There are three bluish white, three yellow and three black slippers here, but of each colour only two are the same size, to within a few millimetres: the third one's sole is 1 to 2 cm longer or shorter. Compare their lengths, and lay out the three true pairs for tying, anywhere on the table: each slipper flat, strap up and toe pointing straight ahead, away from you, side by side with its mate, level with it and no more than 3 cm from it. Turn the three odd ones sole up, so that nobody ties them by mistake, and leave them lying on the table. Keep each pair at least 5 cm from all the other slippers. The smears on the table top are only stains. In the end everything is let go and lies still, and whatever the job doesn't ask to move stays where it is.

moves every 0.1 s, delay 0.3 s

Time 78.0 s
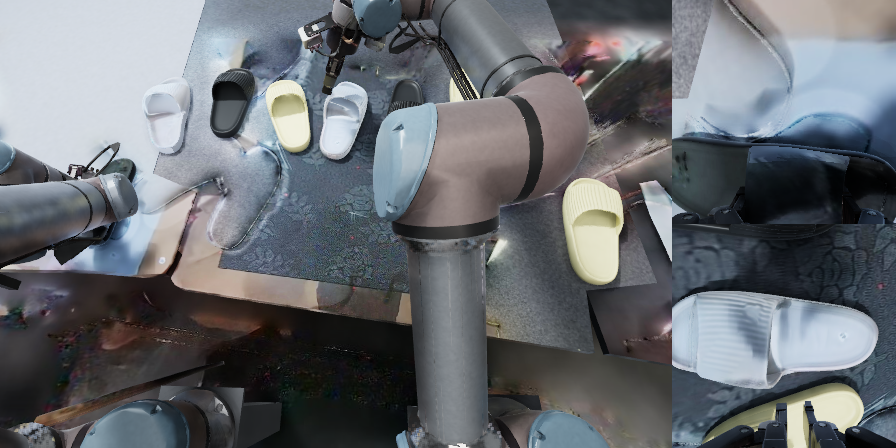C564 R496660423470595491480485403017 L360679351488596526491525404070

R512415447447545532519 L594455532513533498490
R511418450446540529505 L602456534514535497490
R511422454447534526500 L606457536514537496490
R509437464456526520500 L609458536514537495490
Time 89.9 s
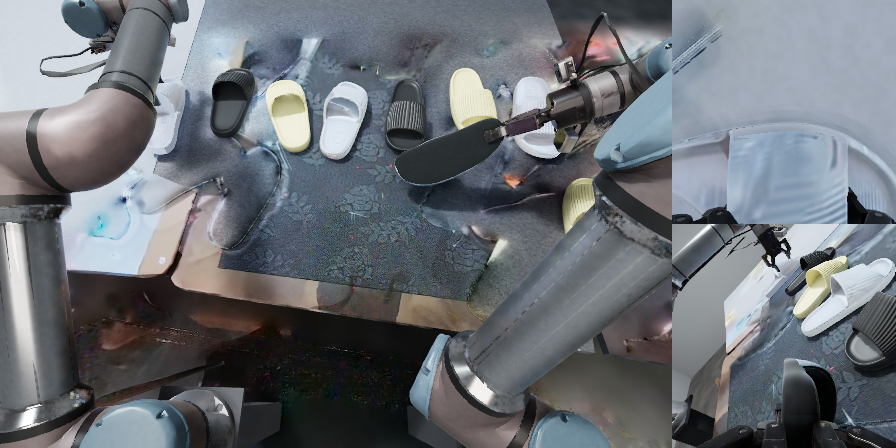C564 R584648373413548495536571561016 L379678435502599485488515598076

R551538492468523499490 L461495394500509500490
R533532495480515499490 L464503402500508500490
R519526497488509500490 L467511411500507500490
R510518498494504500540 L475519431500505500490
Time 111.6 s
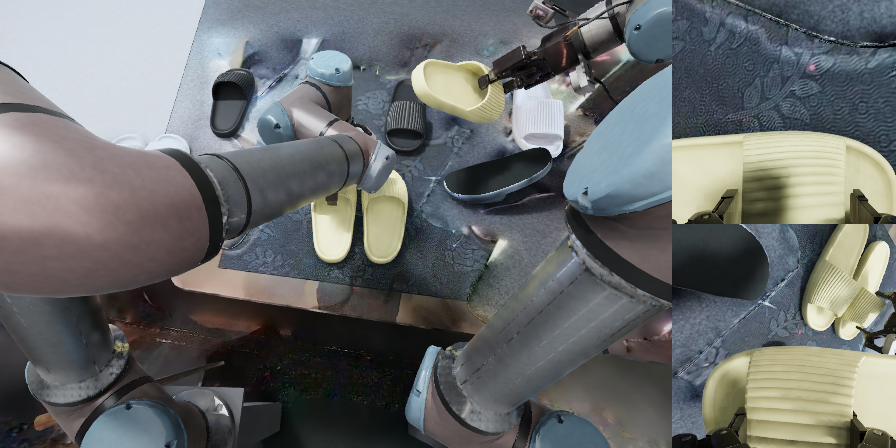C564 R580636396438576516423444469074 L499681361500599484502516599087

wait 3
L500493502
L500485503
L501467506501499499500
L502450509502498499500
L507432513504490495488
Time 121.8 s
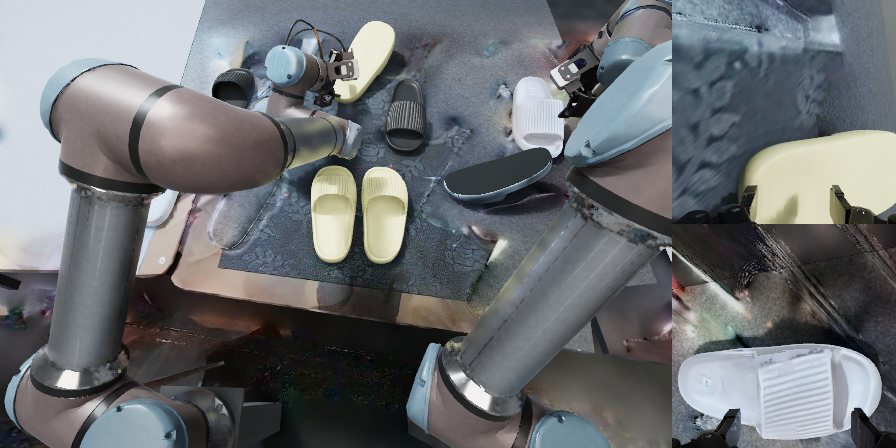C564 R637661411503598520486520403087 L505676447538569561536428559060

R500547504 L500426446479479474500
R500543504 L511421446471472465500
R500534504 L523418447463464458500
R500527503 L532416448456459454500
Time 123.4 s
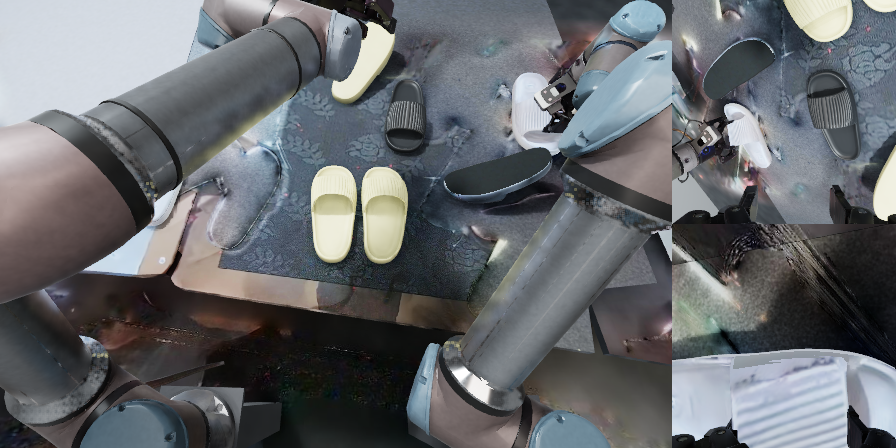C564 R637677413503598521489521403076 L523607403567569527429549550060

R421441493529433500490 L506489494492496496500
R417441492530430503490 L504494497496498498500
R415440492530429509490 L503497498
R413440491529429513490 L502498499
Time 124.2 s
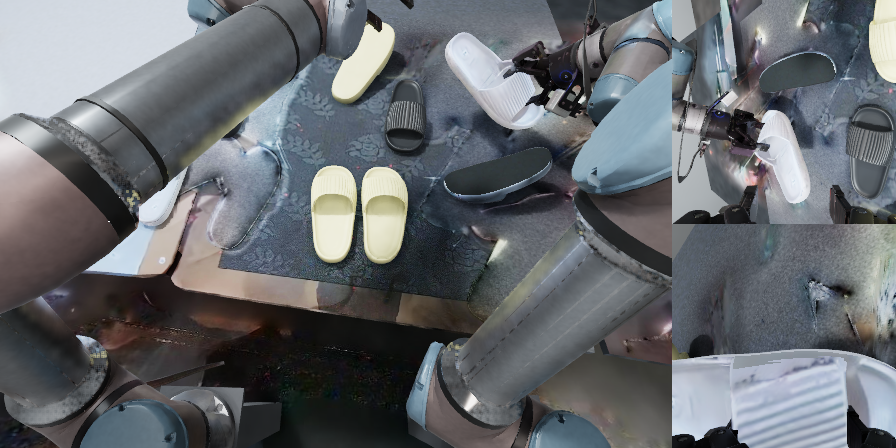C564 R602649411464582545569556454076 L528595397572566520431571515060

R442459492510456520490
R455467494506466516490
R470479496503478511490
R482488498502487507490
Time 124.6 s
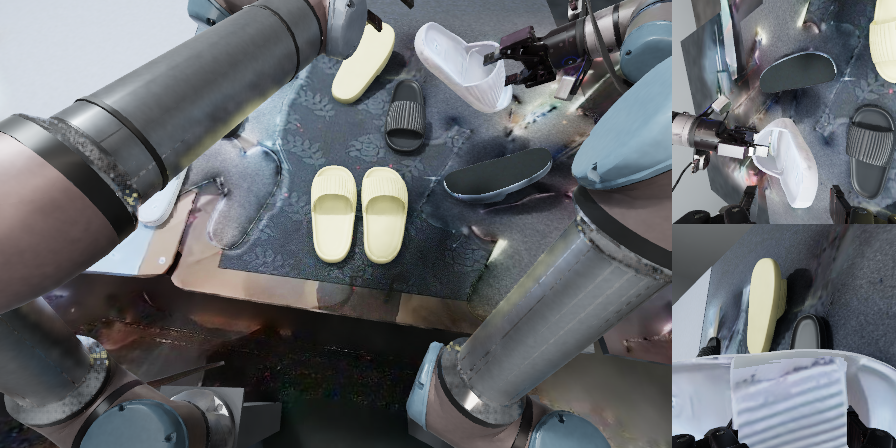C564 R583636409430566528570572503076 L528595396572566520431571515060

R490494499501493504490
R495498499500496502490
R497500500
R498501500
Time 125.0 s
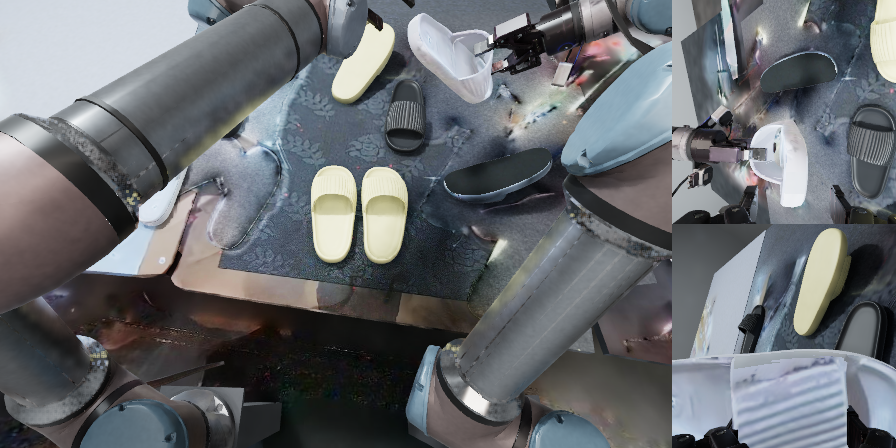C564 R575629408420558514559578520076 L528595396572566520431571516060

R499502500
R499502500
R499502500
R499502500
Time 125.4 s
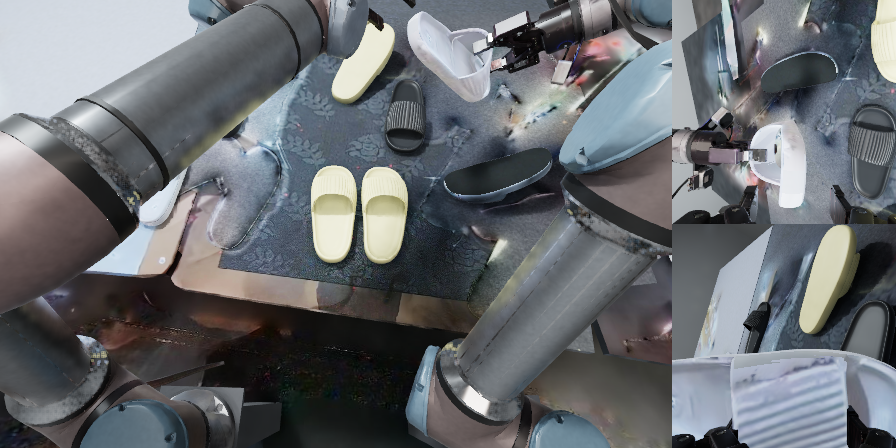C564 R574628407418556512558579522076 L529595396572566520431571516060

hold
hold
hold
hold
hold
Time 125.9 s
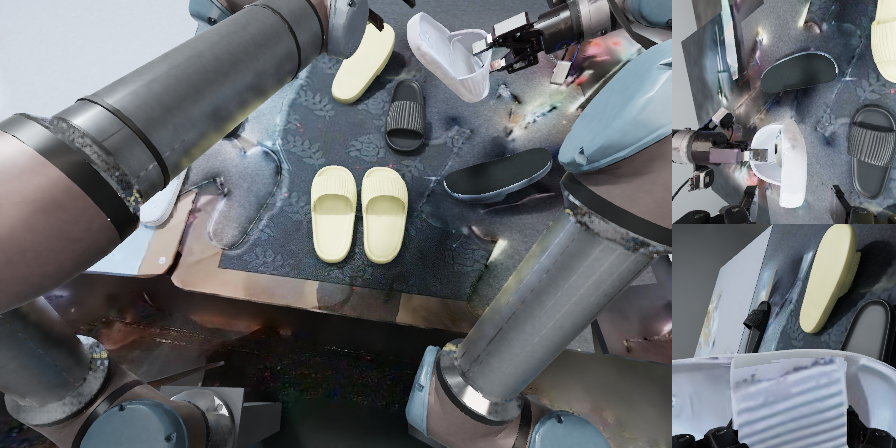C564 R574629407418556511557579522076 L529595396572566520431571515060

L505505501500500500490
L510510503500500500490
L522521506500500500490
L533530509
L538535511
L541537511
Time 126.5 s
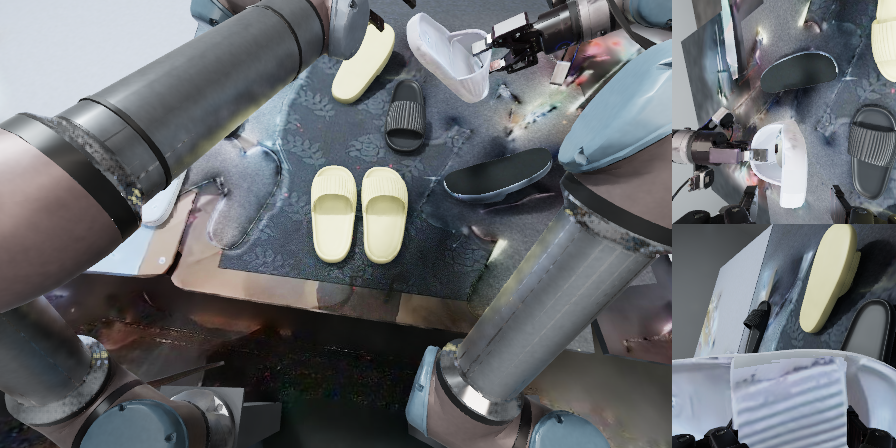C564 R574629407418556511557579522076 L529595397572566520431571515060

L536531510
L529525508
L520517506501500500460
L513510504501500500460
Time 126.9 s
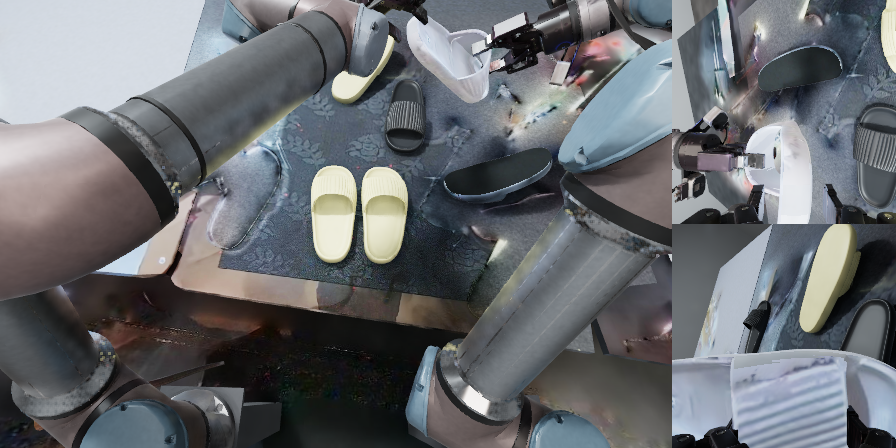C564 R574629407418556511557579522076 L538604399572566519431571515050

L507505502501500500460
L504502501
L502500501500500500463
L503499500500500500477
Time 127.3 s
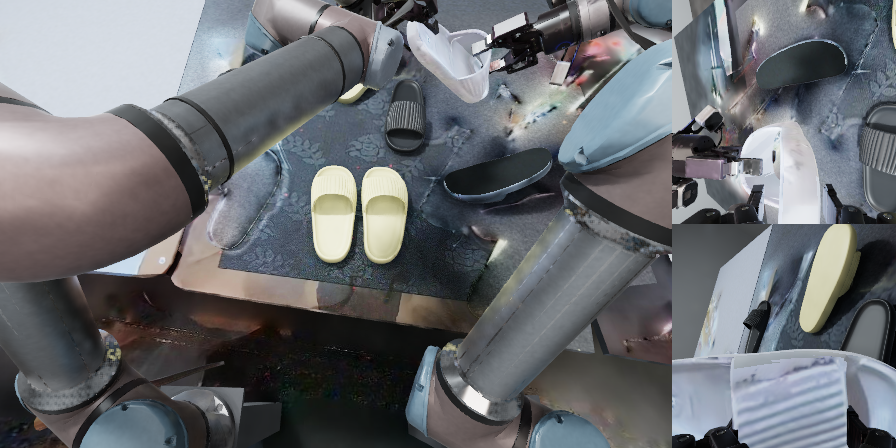C564 R574629407418556511557579522076 L543609400572566520431571516044

R499500500500500500514 L503499499500500500481
R500499500500500500512 L503499499500500500481
R506495499500500500512 L502500499500501500481
R512491498500500500512 L502500499
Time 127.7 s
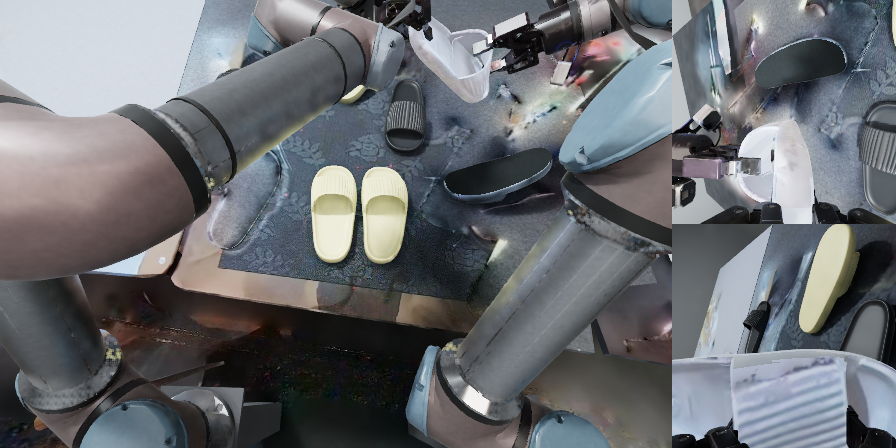C564 R574629407418556511557579522076 L543609401572566520431570516019

R527480494500500500508
R541470489
R550460475 L505501504505502501490
R555453461 L509504507509505502490
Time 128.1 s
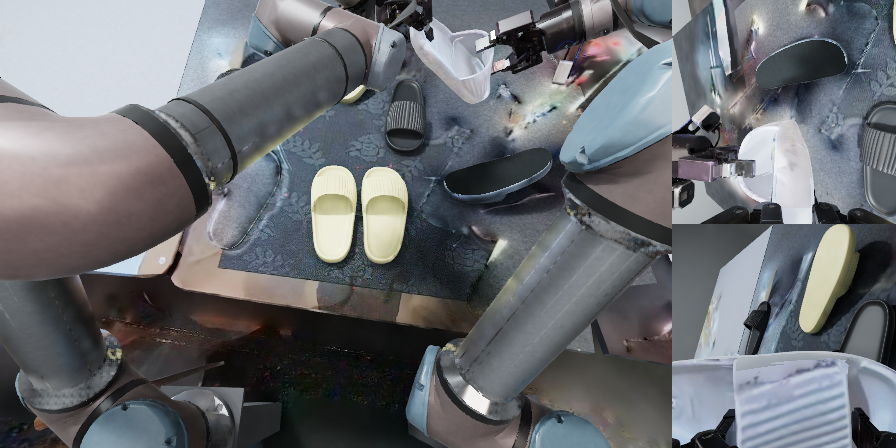C564 R575628407418556512557579522087 L544609400572566520431570516019

R550450440 L520511515521511505490
R542450423 L531516522532517509490
R533454416 L543524531545524514490
R525459414 L553530538555529520490
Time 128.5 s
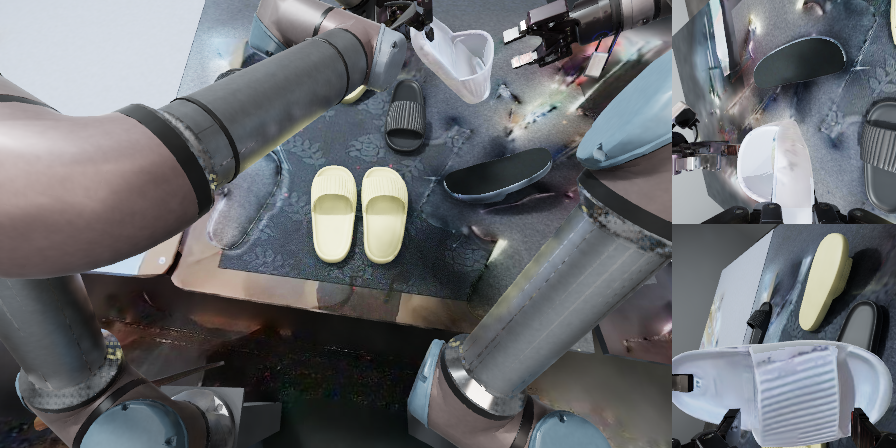C564 R585621404418556512557579522087 L544610401572566520431570518019

R517468428 L560534543561533525490
R512475441 L564536546565534530490
R507484461 L566537548565535535490
R504491476 L567538548565535539490
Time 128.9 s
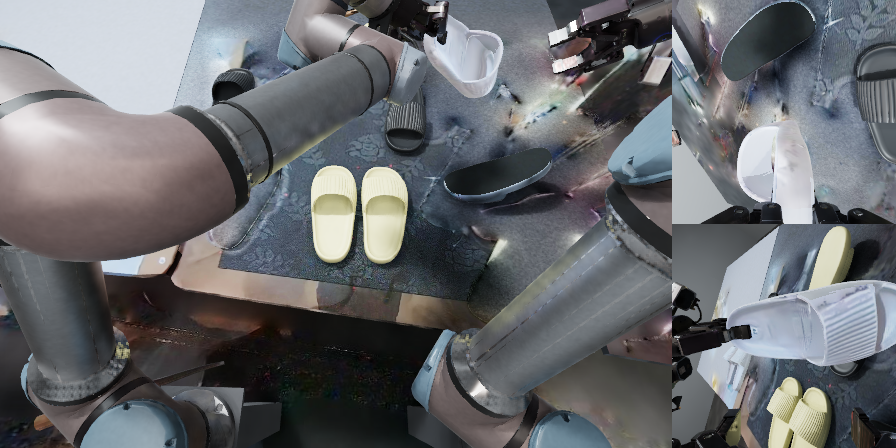C564 R595608383418556512558579522087 L554615408570565530431550553019

R502495487 L568538548563535543490
R500498493 L568538548562534547490
R500499497 L567539547559533551490
L566539547556532554490
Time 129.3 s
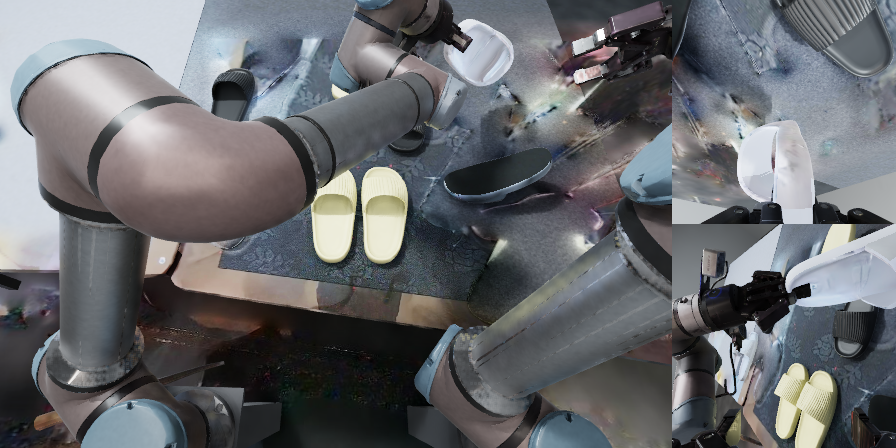C564 R597604372418556512557579522087 L570624419564562545446494584019

L560543542549529552490
L554546538543525549490
L542547529532519539490
L531546521523514529490
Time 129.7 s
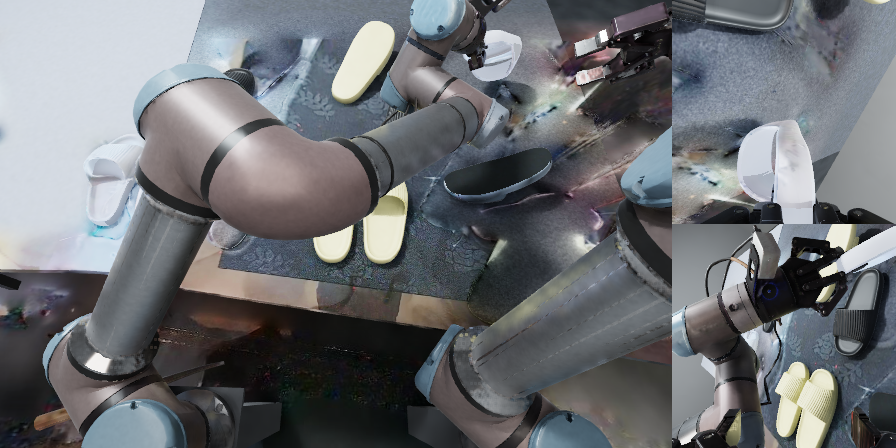C564 R598603371418556512557579522087 L586634431554559560485437576019

L520538513514509519490
L512529507508505511490
L507519503504502505540
L504511501502501502540
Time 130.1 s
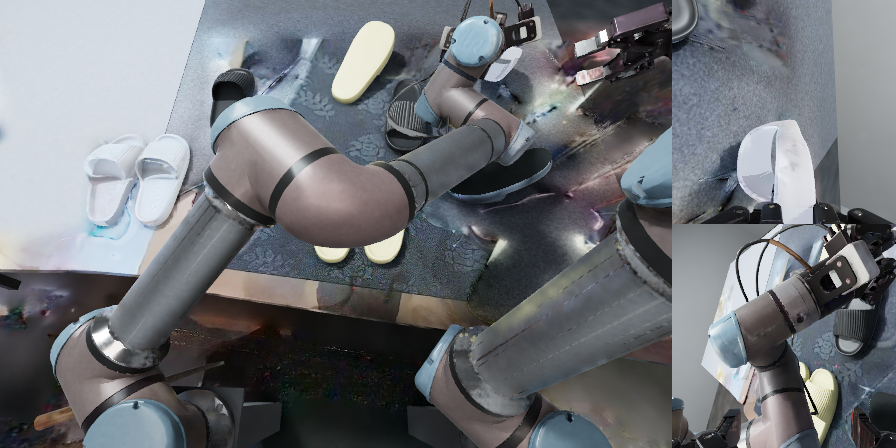C564 R598603371418556512557579522087 L597645439545557569522418553019

L500510497501500501540
L498511494500500501540
L493520486499500501533
L489529479498500502518
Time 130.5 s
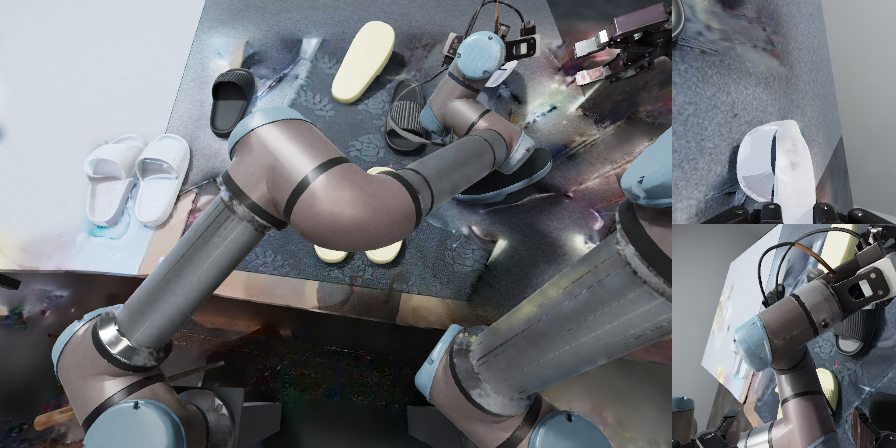C564 R598603371418556511557579522087 L599651440543556570529417548023

L484532472497500502500
L481535467495500502500
L479537463494500503500
L477537460493500504500
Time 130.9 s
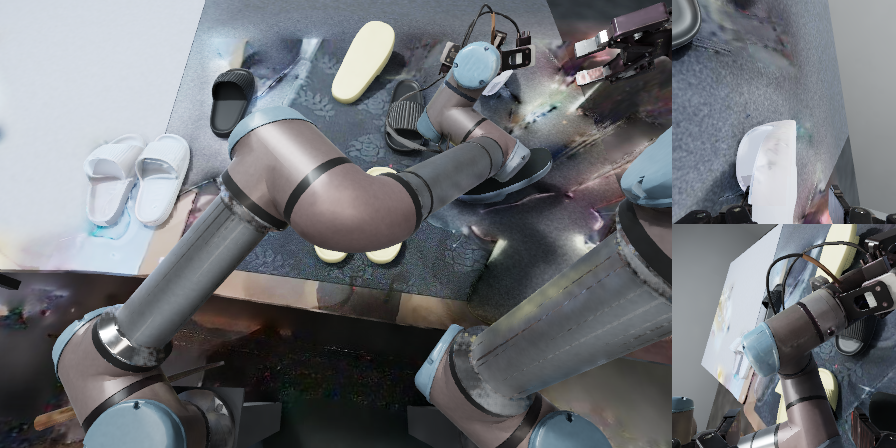C564 R598603371418556511557579522087 L597656438543558570531418549059

L478537460492500505500
L478538461491500505500
L482532467492500504500
L485527474493500504500
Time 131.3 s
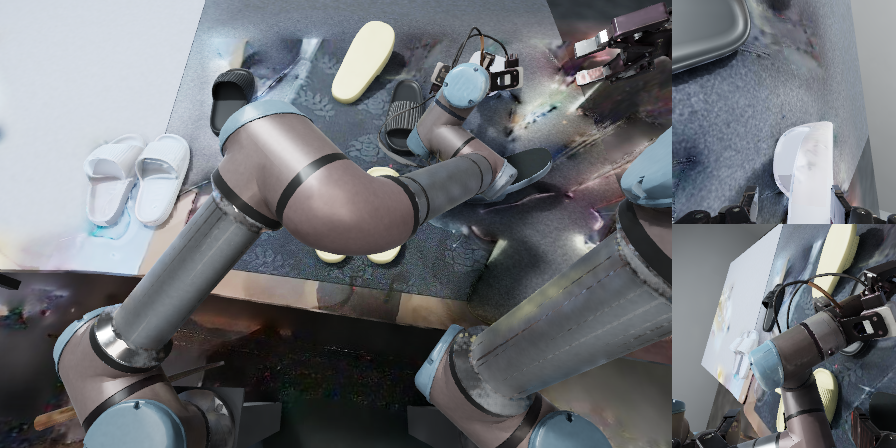C564 R598603371418556511557579522087 L593664431541561567532421552060

L490517482496500502500
L494509489497500501500
L497504494
L499500497
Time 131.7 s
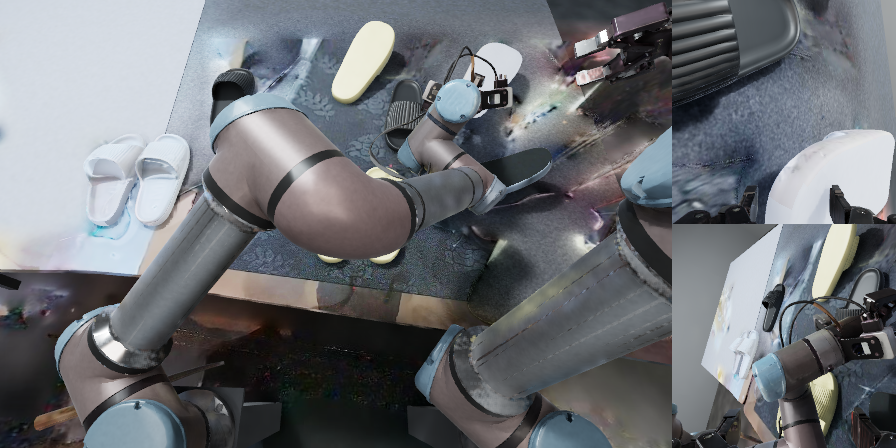C564 R598603371418556511557579522087 L587674421538568562536427558060

L500498498
L500498499
L500497499
L500498499
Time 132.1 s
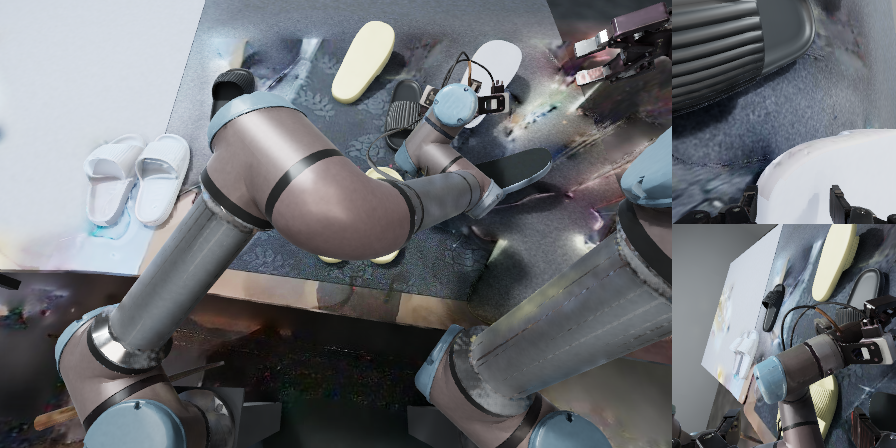C564 R598603371418556512557579522087 L586676420538570561537428559060

L500498499
L501498500
L501498500
L501498500
L501498500
L501498500
L501498500
L501498500
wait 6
L497495495
L494490490
L486478480499499501500
L478468470498498501500
L463462469489494502516
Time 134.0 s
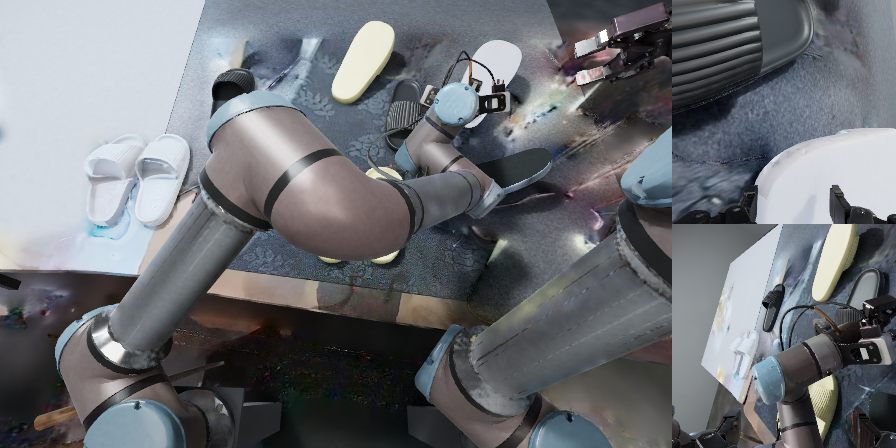C564 R598603371418556512557579522087 L586675419538570561536428559060

L450461469481491504516
L434470483467482508527
L420479496455475511527
L417489507451469515516
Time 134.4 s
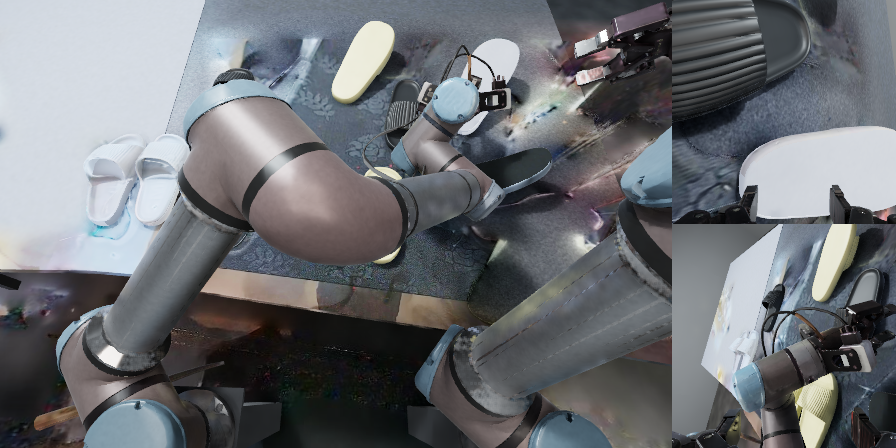C564 R598603371418556512557579522087 L582668414536571560536430562060

L417493514450466517512
L429496513458470516500
L440501511465475515500
L458502507476482511500
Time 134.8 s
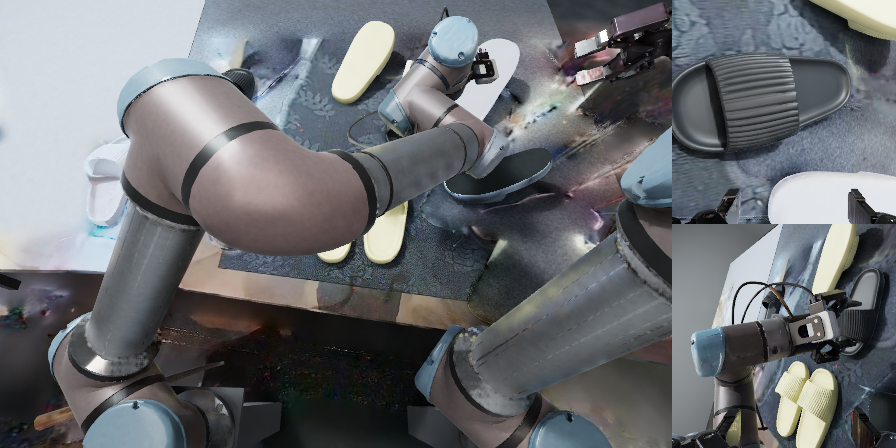C564 R598603371418556512557579522087 L565662412521590539527456586086

L473502504485489507500
L484503501492494504500
L492504500496497502500
L495504500
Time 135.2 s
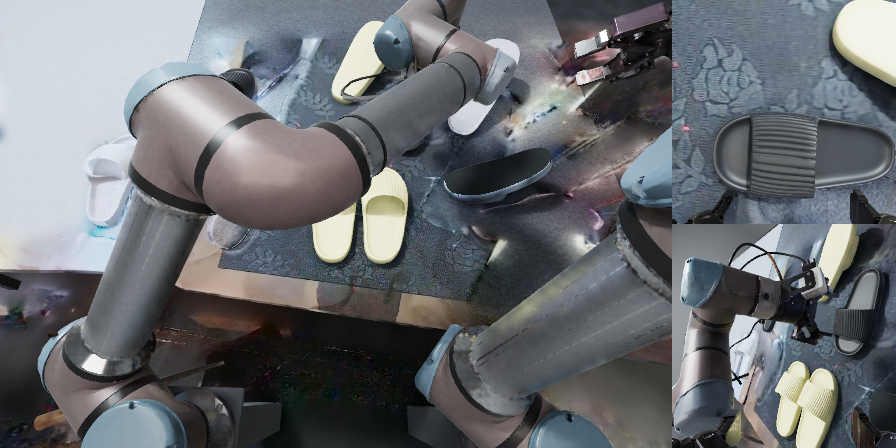C564 R598603371418556512557579522087 L552661415505599515512485598087

L497504500
L498504500
L498504500
L499504500
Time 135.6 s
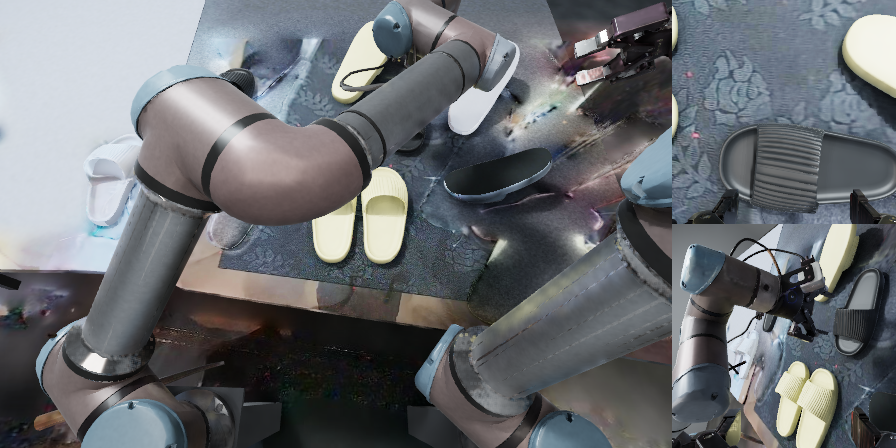C564 R598603371418556512557579522087 L549661416501600509508491599087

L499503500
L500502500
hold
hold
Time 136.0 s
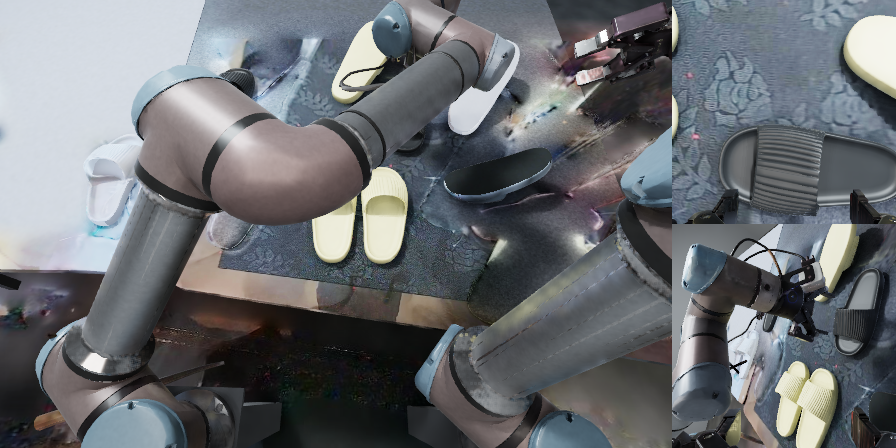C564 R598603371418556512557579522087 L548662416501600508507491599087

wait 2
L500506499
L500512499
L500525499
L500537498
L500544498
L500548498
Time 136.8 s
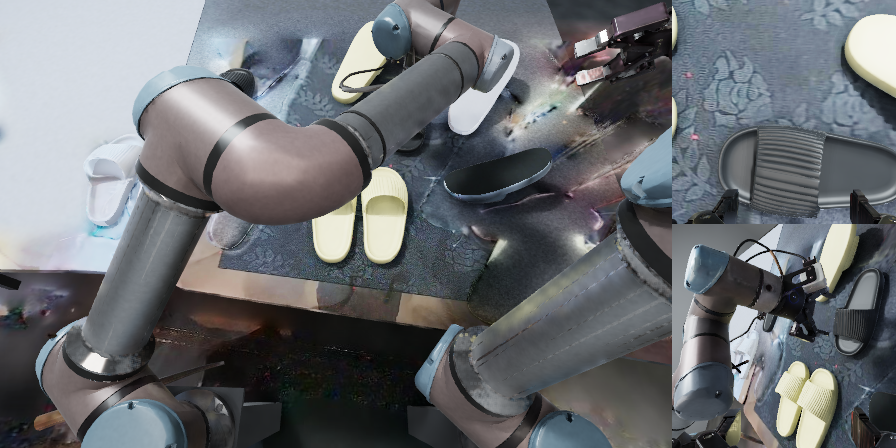C564 R598603371418556512557579522087 L548663416501600508507492599087

L500545498
L500541499
L500532499
L501525500
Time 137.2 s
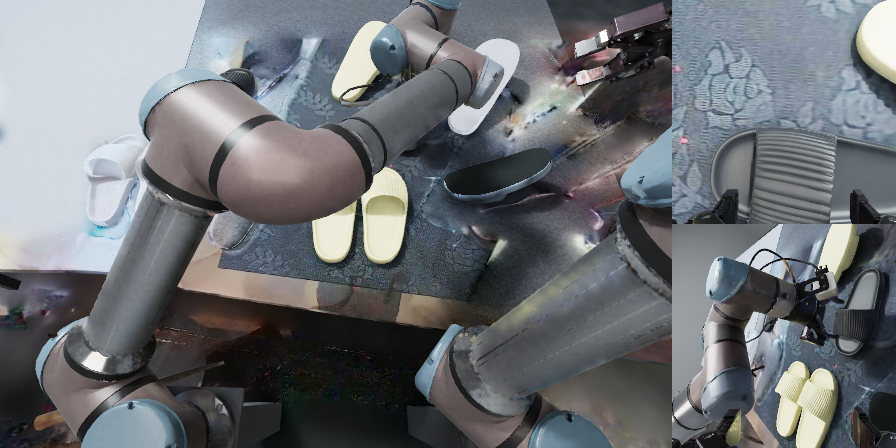C564 R598603371418556512557579522087 L548672416501600508507492599087

L501516500500501500460
L501511500500501500460
L500506500500501500460
L500503499
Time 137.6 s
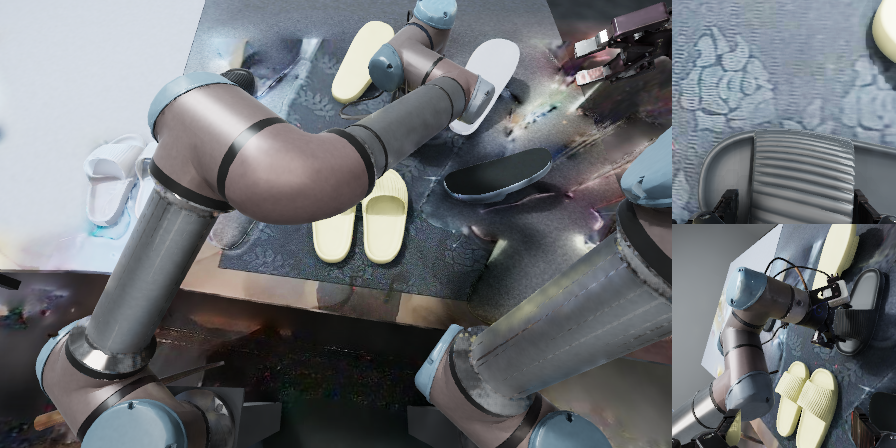C564 R598603371418556512557579522087 L548681416501600508507492599087

L500495499500501500460
L500487499499500500460
L500468499499500500460
L500449499500500500460
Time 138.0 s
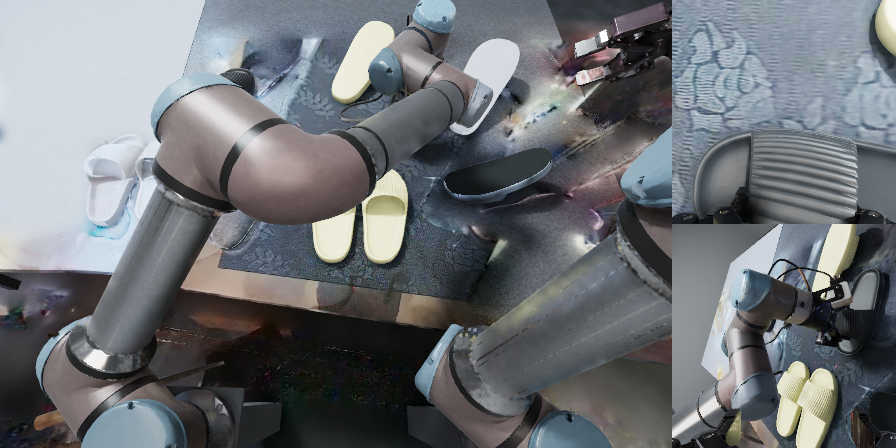C564 R598603371418556512557579522087 L548682416501600508508491599070

L494433503500494500490
L488425505501488500490
L474434510501474500490
L461445515501462500490
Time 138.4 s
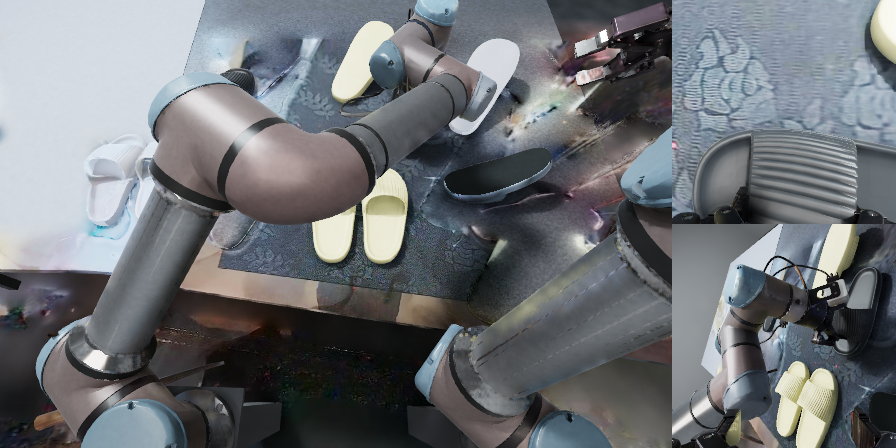C564 R598603371418556512557579522087 L548677415500600507508493599069

L446464520501447500490
L434479524500435500490
L426490527500427500490
L421497529501422500490
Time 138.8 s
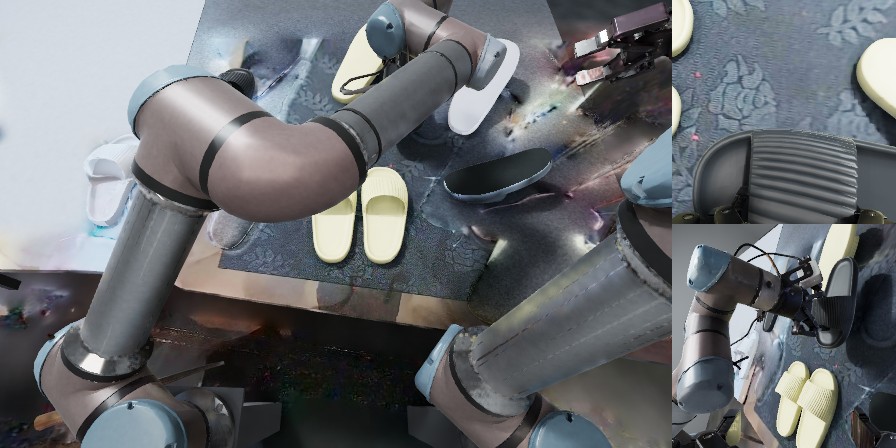C564 R598603371418556512557579522087 L543662418499600508489492599069

L419501530501419500490
L418505530501418500490
L417507530500417500490
L417507530500417500490
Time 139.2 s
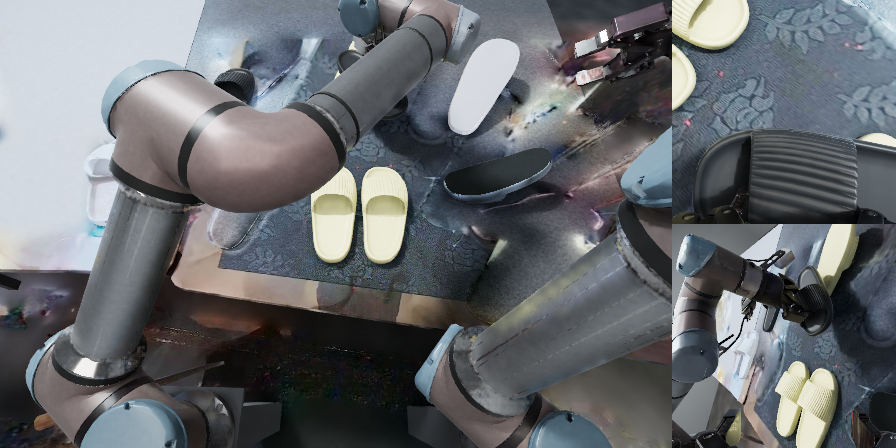C564 R598603371418556512557579522087 L526659424495600506437492577069

L417507530500417500490
L418508530500418500490
L418508530500418500490
L418508530500418500490
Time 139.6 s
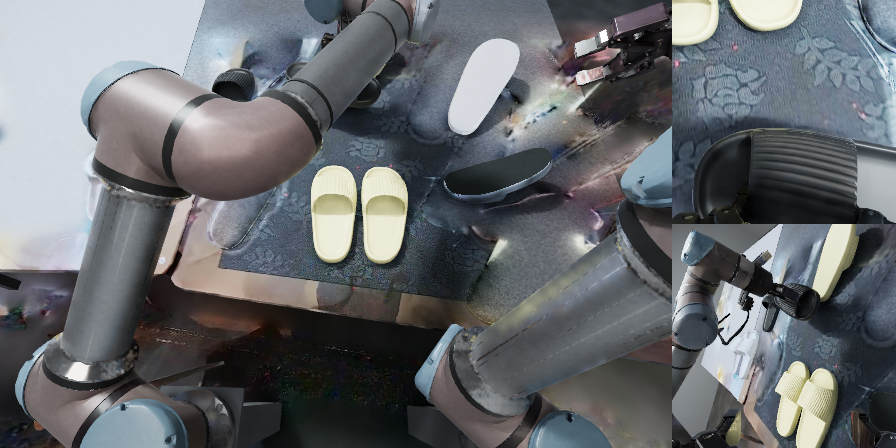C564 R598603371418556512557579522087 L507660432492600501402492519069

L418508529500417500490
L418508529500417500490
L421513527499421500490
L425518524499425500490
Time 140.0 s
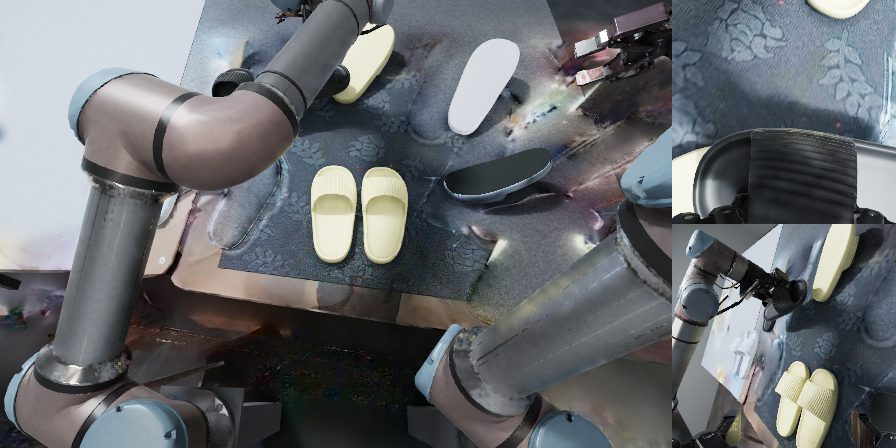C564 R598603371418556512557579522087 L490662438493600497409492460069

L437530521499438500490
L449540519500449500490
L466547514500465500490
L479550511500478500490
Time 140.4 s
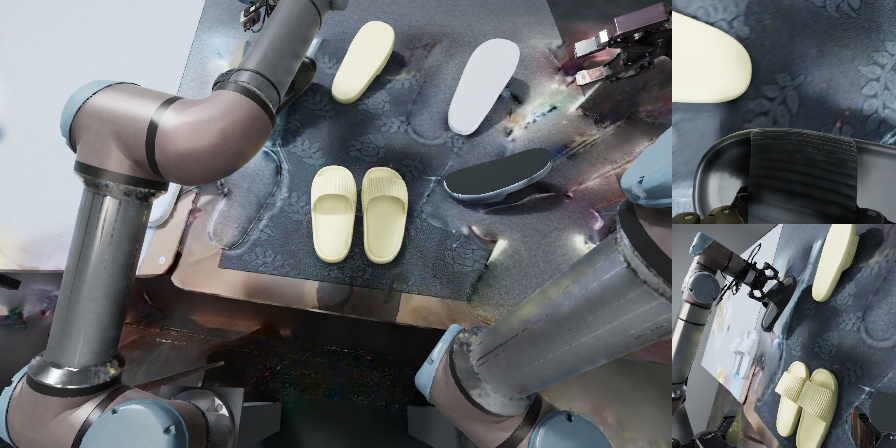C564 R598603371418556512557579522087 L468665446497600492461492408069

L488541507500488500490
L494533504500494500490
L497521502500497500519
L499513501500499500519
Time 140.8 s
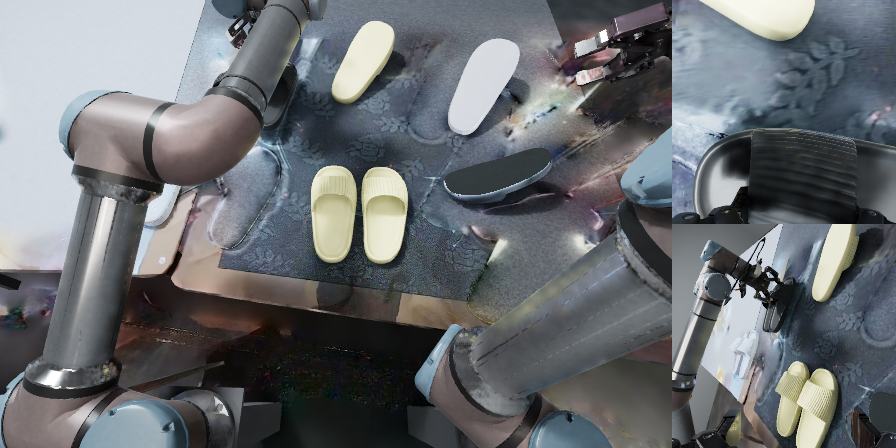C564 R598603371418556512557579522087 L459675450500600492494492401069

L499508500500499500519
L499504500500500500519
L500503500500500500516
L500502500
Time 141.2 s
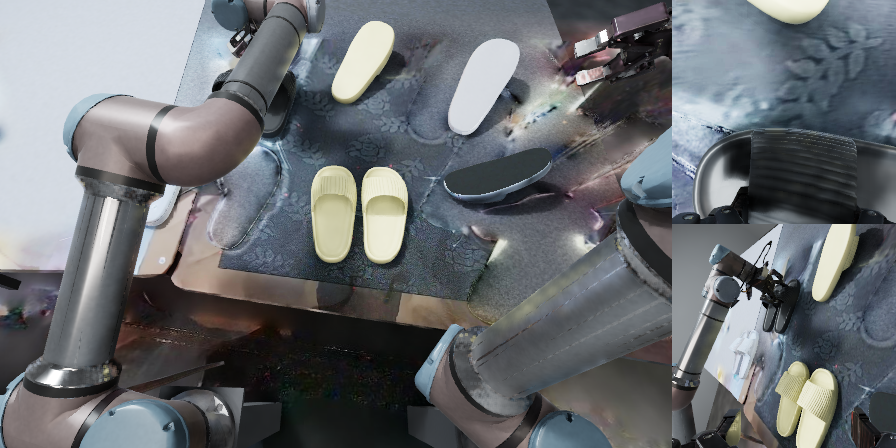C564 R598603371418556512557579522087 L458681451500600492498492400070

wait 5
L500494499
L499487498
L499470497
L498454496
L497432494
L496417491
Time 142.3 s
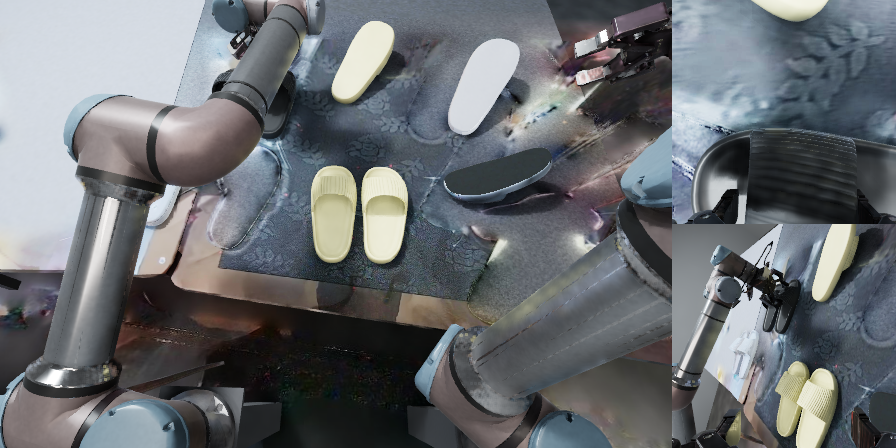C564 R598603371418556512557579522087 L457682451500600491498491400087

L496415488
L495416486
L496431487
L496444488
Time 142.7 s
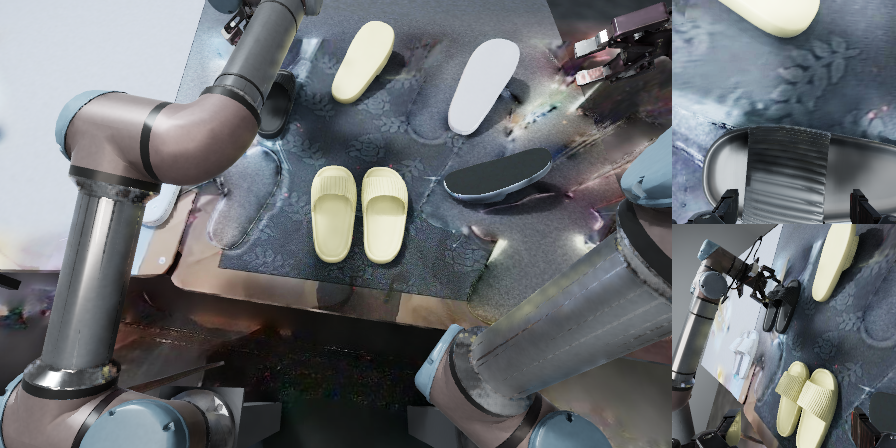C564 R598603371418556512557579522087 L457669449500600491498491400087

L497462492
L498475495
L499484497
L499490498
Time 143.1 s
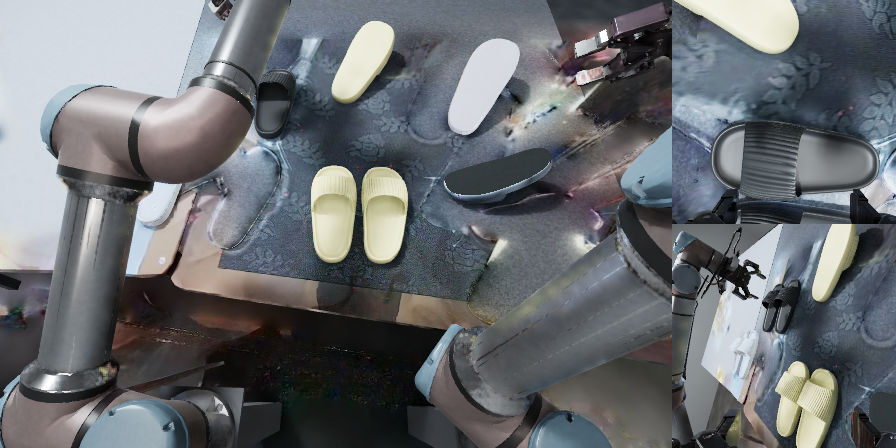C564 R598603371418556512557579522087 L456653446500600491498491400087

L499492499
L499494500
L500495500
L500496500
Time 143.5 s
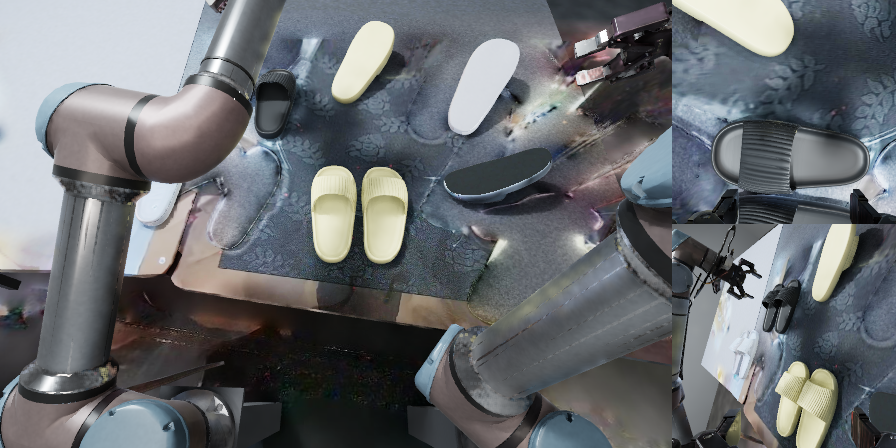C564 R598603371418556512557579522087 L456649445500600491498491400087

L500496500
L500496500
L500497500
L500497500
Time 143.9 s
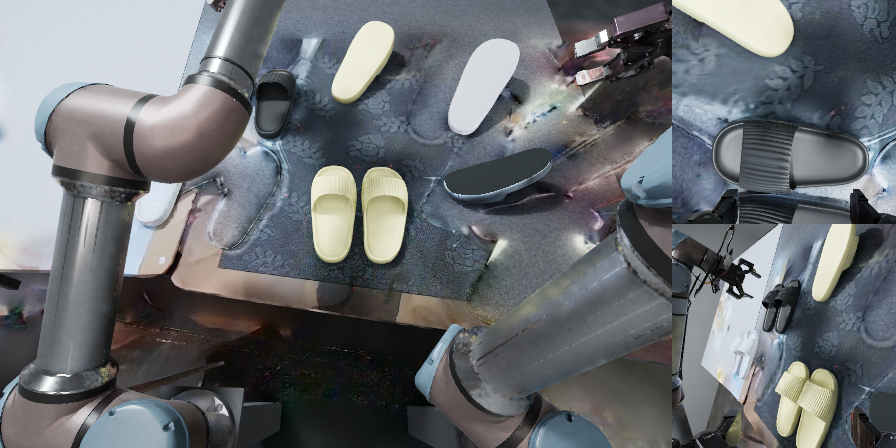C564 R598603371418556512557579522087 L456648445500600491498491400087

L500497500
L500497500
L500497500
L500498500
L500498500
L499499500
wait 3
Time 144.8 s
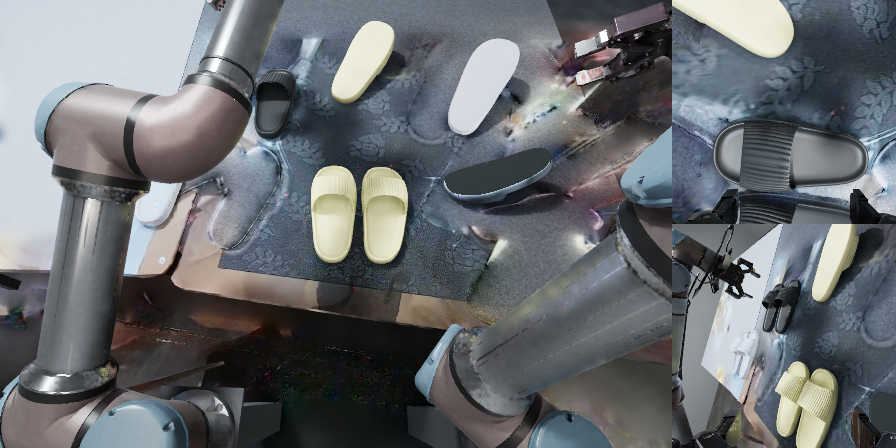C564 R598603371418556512557579522087 L456648445500600492498492400087

hold
hold
hold
hold
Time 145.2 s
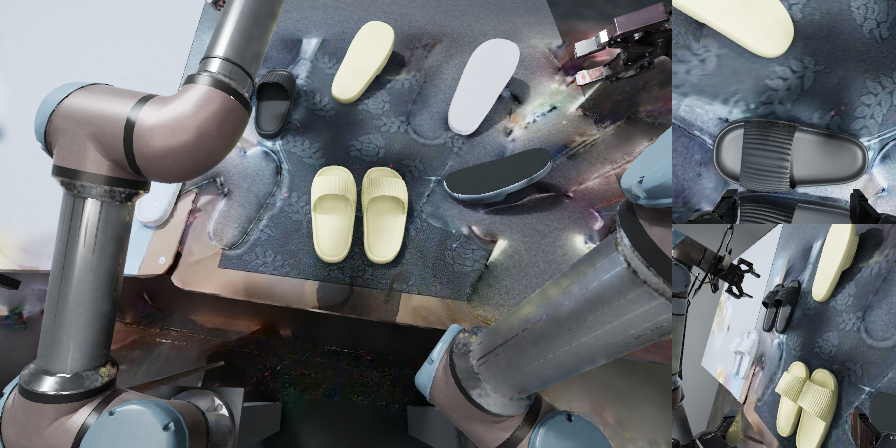C564 R598603371418556512557579522087 L456648445500600492498492400087

hold
hold
hold
hold
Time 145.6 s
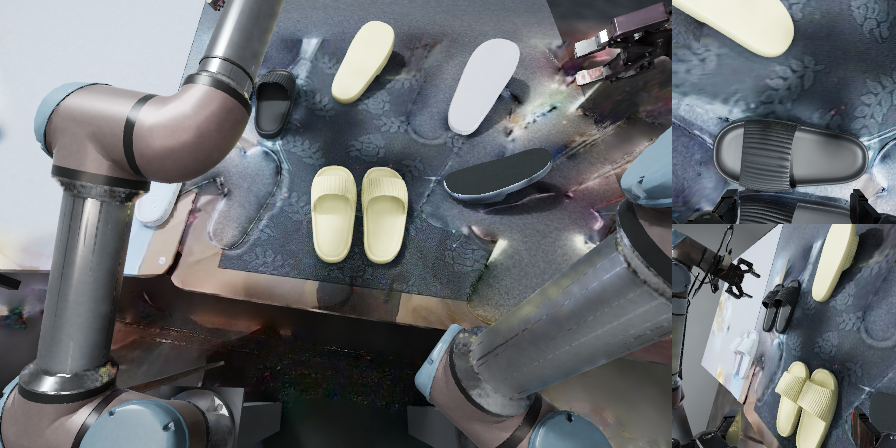C564 R598603371418556512557579522087 L456648445500600492498492400087

done
